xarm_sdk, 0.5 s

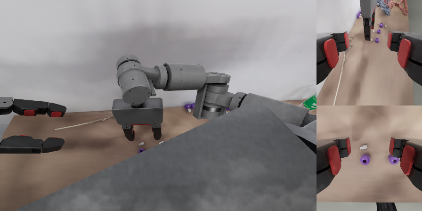R 416 -80 65, -1 0 -100, -40 -92 1, 106. L 472 189 309, -13 -78 -61, -98 19 -4, 106. Base. Head -25 55. Camera 126 -28 778, 50 -22 -84, -42 -91 -1
right.set_servo_cartesian([416.2, -80.2, 64.7, 179.7, 0.8, -23.4])
right.set_gripper_position(850)
left.set_servo_cartesian([471.5, 188.7, 308.7, -176.4, -52.1, -104.0])
left.set_gripper_position(850)
base.move(0.0, 0.0, 0.0)
head.move(-25.0, 55.0)

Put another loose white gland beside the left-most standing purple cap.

right.set_servo_cartesian([462.4, -222.5, 118.1, 179.6, 0.1, -24.7])
left.set_servo_cartesian([471.5, 188.8, 308.7, -176.3, -52.1, -104.1])
left.set_gripper_position(846)
base.move(0.0, -0.1, -0.3)
head.move(-24.9, 54.8)
